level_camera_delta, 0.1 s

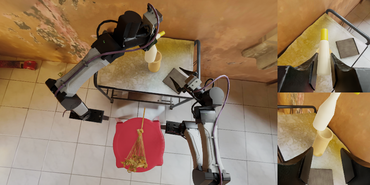R 199 640 241, -69 1 72, 67 -37 65, 60. L 79 555 375, 76 40 52, 58 -5 -81, 25. Camera 1574, 2 97 22, 100 -2 0

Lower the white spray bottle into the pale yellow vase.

R500500500500500500501 L515478515508495490475
